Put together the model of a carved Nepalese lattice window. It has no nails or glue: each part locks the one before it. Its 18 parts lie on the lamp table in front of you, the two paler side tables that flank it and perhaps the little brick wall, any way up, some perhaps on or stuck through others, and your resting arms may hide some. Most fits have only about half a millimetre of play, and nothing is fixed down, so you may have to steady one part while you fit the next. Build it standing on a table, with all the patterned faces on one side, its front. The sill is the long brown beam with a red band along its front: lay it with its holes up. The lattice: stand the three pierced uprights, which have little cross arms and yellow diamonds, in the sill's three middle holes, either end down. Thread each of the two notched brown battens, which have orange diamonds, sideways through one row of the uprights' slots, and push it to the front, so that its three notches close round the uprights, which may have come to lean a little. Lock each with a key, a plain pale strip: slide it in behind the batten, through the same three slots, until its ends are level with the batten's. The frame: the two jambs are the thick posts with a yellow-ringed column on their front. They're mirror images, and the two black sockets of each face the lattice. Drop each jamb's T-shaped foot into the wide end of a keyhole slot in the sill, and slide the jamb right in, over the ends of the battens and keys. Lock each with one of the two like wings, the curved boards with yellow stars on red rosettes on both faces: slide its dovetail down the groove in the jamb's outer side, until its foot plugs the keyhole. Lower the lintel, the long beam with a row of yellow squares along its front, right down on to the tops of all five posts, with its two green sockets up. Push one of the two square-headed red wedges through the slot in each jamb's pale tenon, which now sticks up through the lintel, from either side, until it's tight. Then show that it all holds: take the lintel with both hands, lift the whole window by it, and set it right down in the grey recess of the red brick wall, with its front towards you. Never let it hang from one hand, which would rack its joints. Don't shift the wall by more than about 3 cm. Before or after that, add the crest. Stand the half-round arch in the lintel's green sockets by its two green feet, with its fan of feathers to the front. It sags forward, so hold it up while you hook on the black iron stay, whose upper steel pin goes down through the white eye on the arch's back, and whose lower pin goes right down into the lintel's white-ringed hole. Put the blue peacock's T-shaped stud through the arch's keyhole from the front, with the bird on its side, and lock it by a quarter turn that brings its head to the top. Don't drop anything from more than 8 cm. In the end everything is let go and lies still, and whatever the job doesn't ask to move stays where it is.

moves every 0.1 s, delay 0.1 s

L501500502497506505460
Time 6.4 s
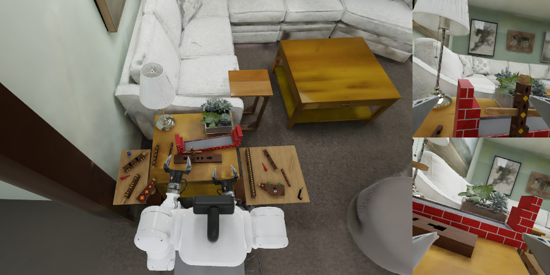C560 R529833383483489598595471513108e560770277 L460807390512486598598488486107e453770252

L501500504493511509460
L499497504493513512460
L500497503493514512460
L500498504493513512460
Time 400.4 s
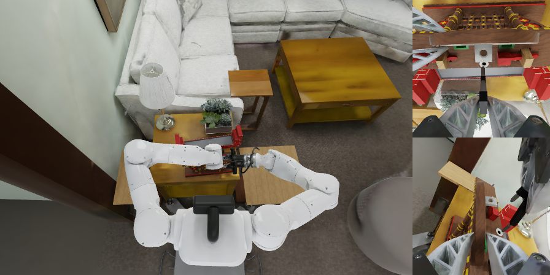C560 R518792374411543515490448585021e617711309 L506780387495586551401500490007e434698340

R497501500500500500479
R498499500500500500491
R498499500500500500491
R498499500500500500491
R499499501496500500491
R498499502492500499491
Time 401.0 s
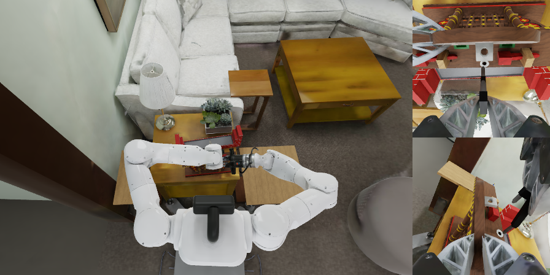C560 R517793374411543515490450586010e617711310 L506780387495586551401500490007e434698340

R498499504491500498491
R498499504490499498491
R498499504490499499491
R498500504491500499491
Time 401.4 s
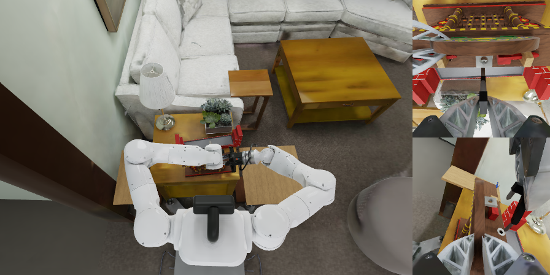C560 R517792375412546508489463592010e615711313 L506780387495586551401500490007e434698340

R498500504491500499491
R498500503490499498492
R498500503490499498492
R498500504491499498492
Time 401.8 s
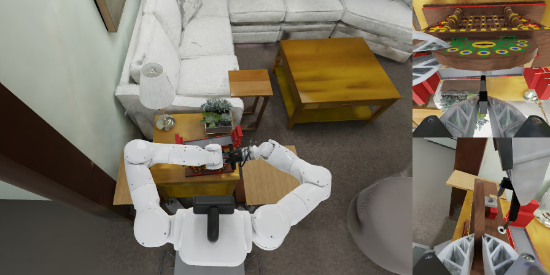C560 R517792377412548501489477597010e612711317 L506780387495586551401500489007e434698340

R498501503495500499491
R498501501
hold
hold
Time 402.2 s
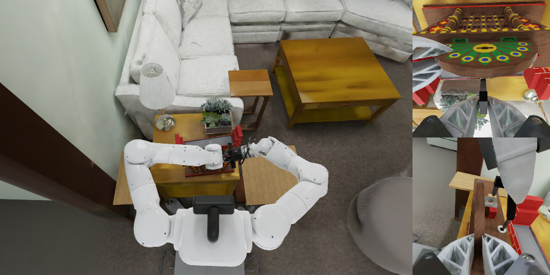C560 R516792378413549498488483598010e610711319 L506780387495586551401500489007e434697340

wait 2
L498502499500501501505
L496504499500501502500
L497506499e505486501
L499506499e506483501
L499504502
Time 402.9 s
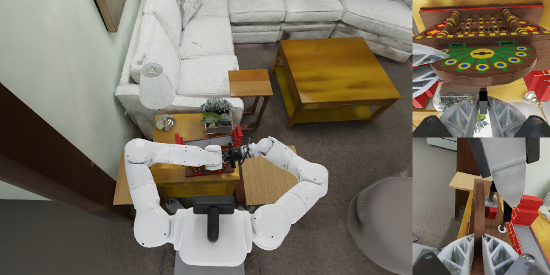C560 R516792378413549498488483598010e610711319 L505782386494586551400499490007e435696340

L500505501
L499507500
L499508500e506490501
L499508500e507487501
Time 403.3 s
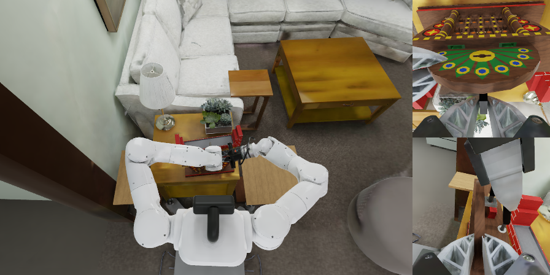C560 R516792378413549498488483598010e610711319 L506784386494586551400499490007e436694340

L499505501
L499503501
L499503500
L500500500
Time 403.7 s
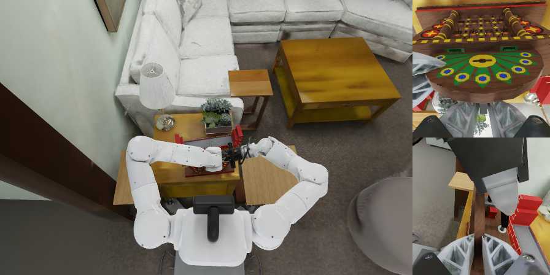C560 R516792378413549498489482598010e610711319 L506785386494585552400498490007e438691341

hold
hold
hold
R500501499500499500514 L500500500500500500514
R500500499500499500512 L500500500500500500508
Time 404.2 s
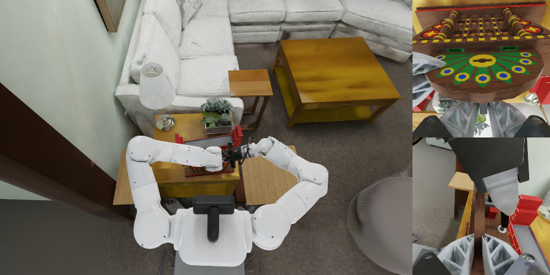C560 R516792378413549498488483598011e610711319 L506785386494585552400498490009e438691341

R500499500500500500509
R499497500 Le504491500
R509491501 L501492495e503484498
R519486502 L501481491
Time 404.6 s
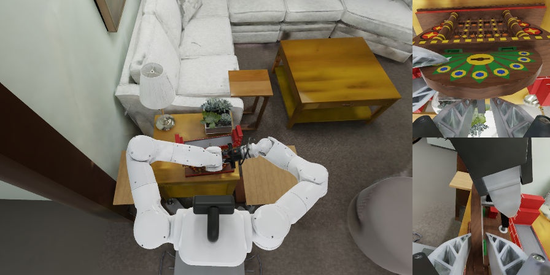C560 R517792377413549497488483598021e610711319 L505785386493586551401498490015e438689340

R525483501503502504517 L501474484499501496523
R526482499505503507517 L500471479498502492523
R518490498503503505509 L500480488499502495513e483484489
R505498494506504508500 L497492491496503491500e472494485
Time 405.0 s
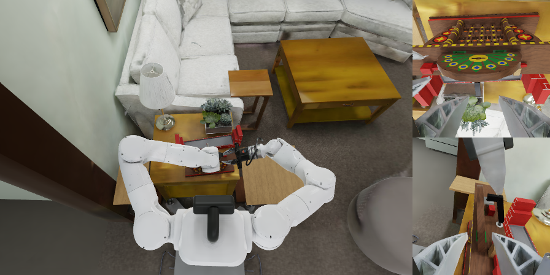C560 R525787376411545501490479597037e615709313 L505776379498587549400503491037e431684337

R495501489510505514500 L491498491494503485500
R499509483509508514500 L485500488492502483500
R502512483509510512500 L487501486491503483500
R504513484511511508500 L487501487491503482500
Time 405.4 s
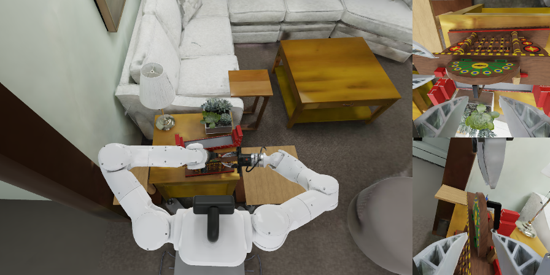C560 R525787374405528515504464593037e618713307 L502775375519590540403522496037e415685327

R505513486512513505500 L486502487491502482500
R506510490512513503500 L485503488492499482500
R508512491511513501500 L486503489492497482500
R510511494512513498500e505509478 L486505489493496483500
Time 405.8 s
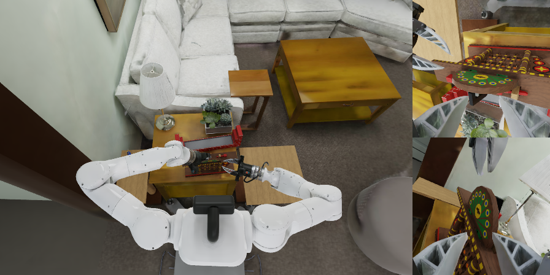C560 R527792371409517537523447582037e621717298 L498775370543586528411546495037e399692311

R510511494512513496500e504508480 L485505491493495483500
R511511495511513495500 L485506491493493482500
R510510497511512494500 L484506492494492482500
R510505502512511493500 L484508491495491484500
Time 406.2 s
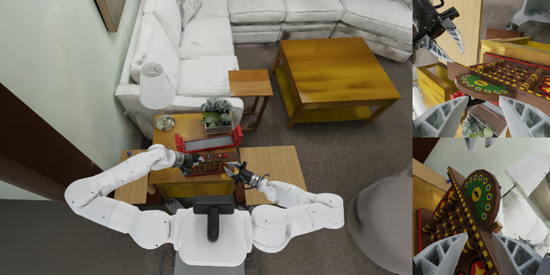C560 R531796370419515557532430564037e622720292 L493776367562574524427567484037e391698296

R510505502511510492500 L484508493495489484500
R510504504512510491500 L484509493496488485500
R509504505512510491500 L483511493498487486500
R507504504512509491500 L484511493499487486500
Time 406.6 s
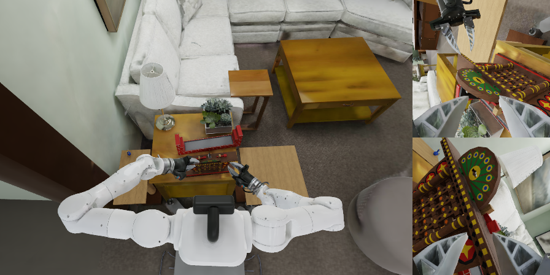C560 R537798373432513572530415544037e622722290 L488778365574560532448580471037e388702283

R507504504512508490500 L485512492499486486500
R508505505512508490500 L484513495501485488500
R509505506512507490500 L484515495502485489500
R508504507512506489500 L485516495503484490500
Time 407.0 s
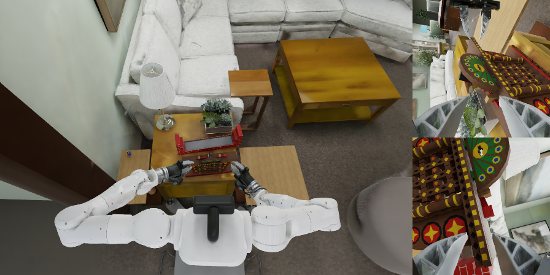C560 R542799376444509582520405524037e620727290 L482781364576543548471589465037e387703275

R509503508512507489500 L484518496504484492500
R509502509513507489500 L486519496506485493500
R508503509513506489500 L486520498507485494500
R503502506507503494500 L487523498508486496500
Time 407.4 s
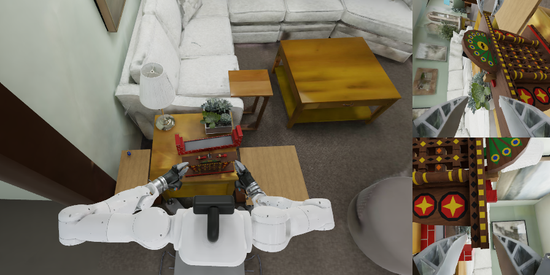C560 R547800379454502589503400504037e617732291 L475785366566528570491595470037e387705278

R499501502 L488524500509487497500
R499499501 L491525500509489498500e512534534
R500499502 L494524500509491500500e513537524
R500498502 L494520500507492500500
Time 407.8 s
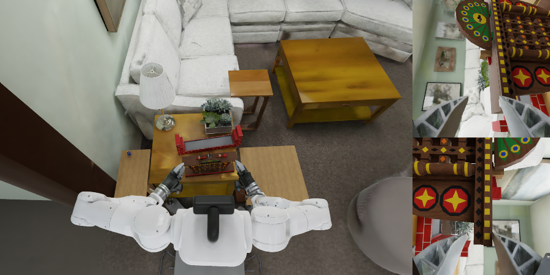C560 R547801379455500589499400500037e616734292 L469792368552513585500599485037e391714292

R500498502 L497516500505495500500
R500498502 L497511502505496500500
R500498502 L497508503505497501500
R500498502 L498507502504497501500
